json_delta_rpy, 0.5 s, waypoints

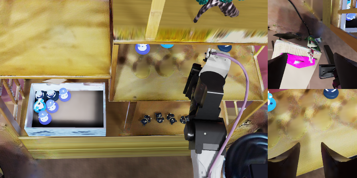R 318 -288 354, 88 -28 -38, -29 -96 2, 39. L 280 391 308, 45 -4 -89, -3 -100 3, 87. Camera -110 -6 1166, 43 -10 -90, -3 -100 9

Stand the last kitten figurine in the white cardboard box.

{"right": {"position": {"x": 91.1, "y": -83.6, "z": -17.4}, "rotation": {"roll": 6.1, "pitch": 17.0, "yaw": -1.9}, "grip": 0.44}, "left": {"position": {"x": 0.1, "y": -0.1, "z": 0.3}, "rotation": {"roll": 0.0, "pitch": -0.1, "yaw": 0.0}}}
